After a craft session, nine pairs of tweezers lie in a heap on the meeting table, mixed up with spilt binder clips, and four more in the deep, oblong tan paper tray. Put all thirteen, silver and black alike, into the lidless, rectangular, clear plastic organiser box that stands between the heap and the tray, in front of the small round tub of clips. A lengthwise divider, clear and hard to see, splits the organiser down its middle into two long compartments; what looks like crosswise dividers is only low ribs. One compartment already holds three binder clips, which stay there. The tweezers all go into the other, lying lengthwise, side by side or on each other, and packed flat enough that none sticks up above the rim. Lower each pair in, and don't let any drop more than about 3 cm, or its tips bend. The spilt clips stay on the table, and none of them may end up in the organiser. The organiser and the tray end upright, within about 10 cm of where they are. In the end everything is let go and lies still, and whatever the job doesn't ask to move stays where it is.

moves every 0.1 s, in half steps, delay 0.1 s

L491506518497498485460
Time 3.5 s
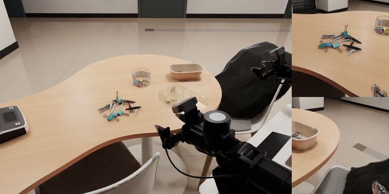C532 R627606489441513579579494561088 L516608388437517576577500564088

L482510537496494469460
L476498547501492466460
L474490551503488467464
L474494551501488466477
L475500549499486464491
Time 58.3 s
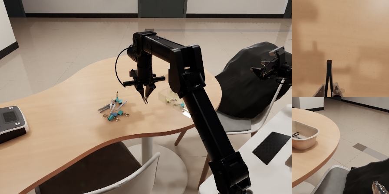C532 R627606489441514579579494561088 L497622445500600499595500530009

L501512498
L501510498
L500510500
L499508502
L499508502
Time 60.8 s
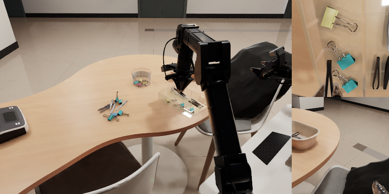C532 R627606489441514579579494561088 L536618453494600494582509556009

L569504515504480505492
L559524515499482504492
L547542511495486504492
L534546505492488504492
L515542504495492504492
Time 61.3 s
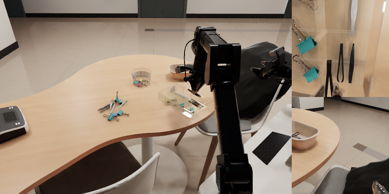C532 R627606489441514579579494561088 L552623456491599492574512566009

L500536503496496502492
L498534503496498502492
L498530503
L497526500496500502492
L497522500
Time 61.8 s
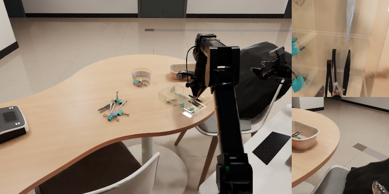C532 R627606489441514579579494561088 L552629457491599489573514567009

L497522500
L496522502
L496522502
L497520500
L497512500
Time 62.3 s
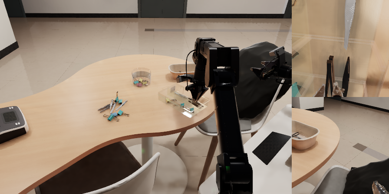C532 R627606489441514579579494561088 L552633456490599488573515567009

L496506502
L496504502
L497504500
L497502500
L497502500
L497504500
L497502500
L496502502
L497504500
L497504500
L496504499
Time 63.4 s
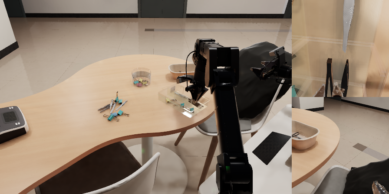C532 R627606489441514579579494561088 L552633457490599489573514567009

L496504499
L497504500499500502514
L497504500499500502506
L496472499502500501500
L495440496
L473428492504516498505
L450432487505532496506
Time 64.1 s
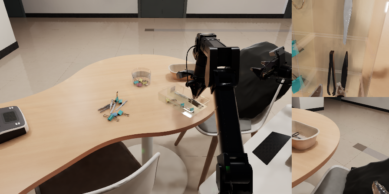C532 R627606489441514579579494561088 L552624457491599492575512565016

L430462487505538496500
L424484490505538496500
L442500496504532495500
L443502499505532496500
L437498497510534497500
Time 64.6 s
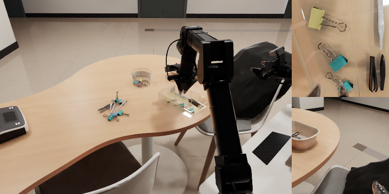C532 R627606489441514579579494561088 L536620454493600496588509548020

L443496499510530497500
L437496500511530498500
L436500499511534498500
L446500502511532498500
L439498501510532500500
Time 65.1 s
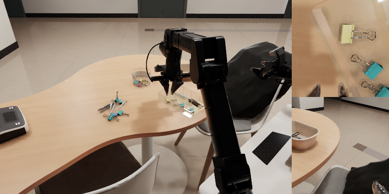C532 R627606489441514579579494561088 L521620451495600503596504527020

L436498499510534500500
L446498499510532500500
L440498497512532501500
L436496499513534500500
L446496502512530501500
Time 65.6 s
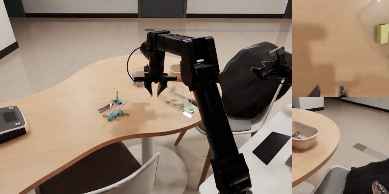C532 R627606489441514579579494561088 L506620449497599511600502505020

L440498499512530501500
L434502500512534501500
L445504503510532500500
L441508498510532503500
L438510498510534503500
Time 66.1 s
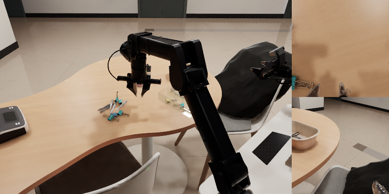C532 R627606489441514579579494561088 L490619447499598519599504484020

L446508502512532501500
L447512497510530503500
L451514498509528502500
L458514503509526502500
L472514501507522500500
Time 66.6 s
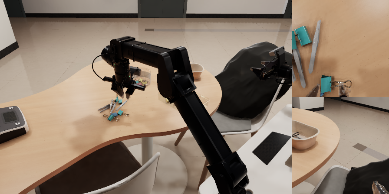C532 R627606489441514579579494561088 L475622445501597526592509463020

L477512500507518500500
L480510503507516500500
L482510504506514499500
L486510505506510499500
L490510503504510498500
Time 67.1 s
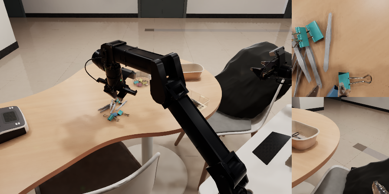C532 R627606489441514579579494561088 L470623444503596529589511455020

L489508504506510499500
L489510502506510499500
L490508503506508499500
L495506506504506498500
L500504507
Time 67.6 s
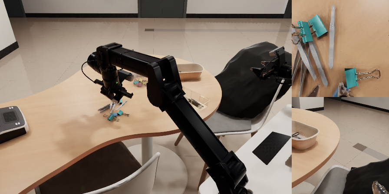C532 R627606489441514579579494561088 L467625443503595530586513451020

L504504505
L504504505
L504504505
L504504505
L504504505
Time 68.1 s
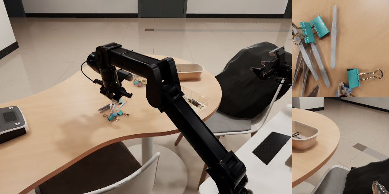C532 R627606489441514579579494561088 L467625444503595531586513450020

L504504505
L504504505
L504504505
L504504505
L504504505
L504504505
L503504502
hold
